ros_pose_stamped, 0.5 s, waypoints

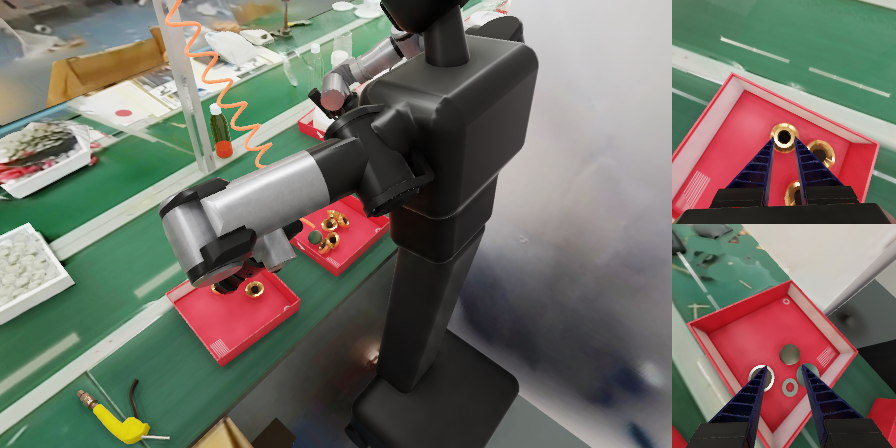R 278 -289 79, -55 -44 -71, -77 60 22, 51. L 308 366 39, 55 22 -80, 39 -92 1, 30. Camera -317 657 942, 44 -51 -73, -74 -67 2
right_pose: {position: {x: 0.2780, y: -0.2887, z: 0.0788}, orientation: {x: 0.441, y: -0.813, z: 0.067, w: 0.373}}
right_gripper: {position: 0.0514}
left_pose: {position: {x: 0.3077, y: 0.3662, z: 0.0390}, orientation: {x: -0.930, y: -0.192, z: -0.309, w: 0.056}}
left_gripper: {position: 0.0305}

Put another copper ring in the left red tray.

right_pose: {position: {x: 0.2782, y: -0.2887, z: 0.0786}, orientation: {x: 0.441, y: -0.813, z: 0.068, w: 0.373}}
right_gripper: {position: 0.0511}
left_pose: {position: {x: 0.3071, y: 0.3673, z: 0.0325}, orientation: {x: -0.931, y: -0.192, z: -0.306, w: 0.056}}
left_gripper: {position: 0.0455}
